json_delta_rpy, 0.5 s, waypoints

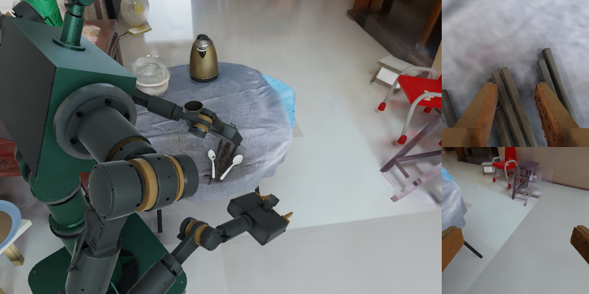R 357 -423 158, 93 0 -37, -1 -100 -3, 72. L 551 -6 16, 52 11 -85, 20 -98 0, 24. Camera -140 -733 926, 48 55 -69, 75 -66 0

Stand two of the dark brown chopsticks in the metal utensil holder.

{"right": {"rotation": {"roll": -0.1, "pitch": 0.0, "yaw": 0.0}}, "left": {"position": {"x": 6.6, "y": 6.0, "z": -0.8}, "rotation": {"roll": 0.1, "pitch": 0.2, "yaw": 0.2}, "grip": 0.32}}
